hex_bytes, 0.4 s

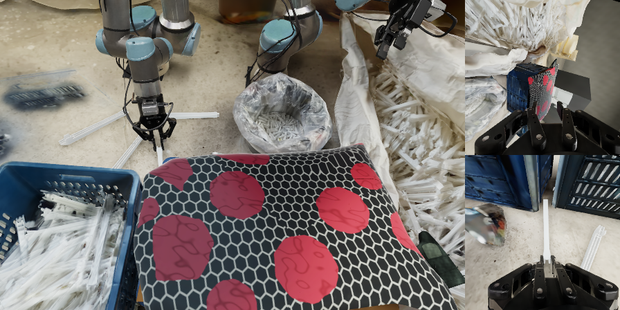R -189 805 548, 9 89 -45, -98 0 -20, 18. L 379 419 569, -38 36 -85, 17 -88 -45, 49. Camera 842, 5 84 54, 100 -6 0

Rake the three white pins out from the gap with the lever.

7F18B47FE8467FF77EFFF80080080080080080071F
